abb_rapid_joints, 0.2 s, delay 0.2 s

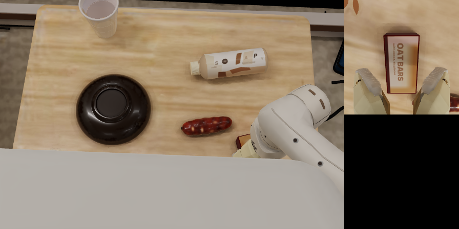R joints -49 50 75 93 -50 73 21, 415 -237 77, 0 0 -100, -26 97 0, 100. Camera 146 -39 1074, 34 1 -94, 3 -100 0
MoveAbsJ [-48.7,49.9,75.0,93.1,-49.6,73.4,20.9], vmax, fine, tool0;
g_MoveTo 99.7;

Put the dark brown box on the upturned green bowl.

MoveAbsJ [-48.0,52.2,73.8,93.9,-52.1,71.7,22.1], vmax, fine, tool0;
g_MoveTo 101.3;
